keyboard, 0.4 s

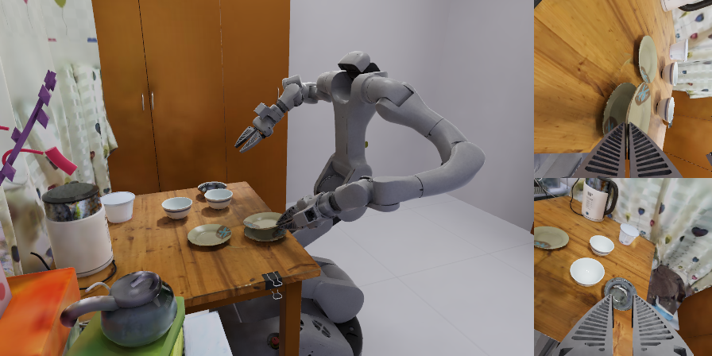R -117 395 1474, -71 65 -27, -60 -36 71, 31. L 47 546 1042, -63 57 53, -44 -82 37, 3. Camera 614, 0 34 94, 100 0 0

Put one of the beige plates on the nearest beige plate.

L> f5 x3
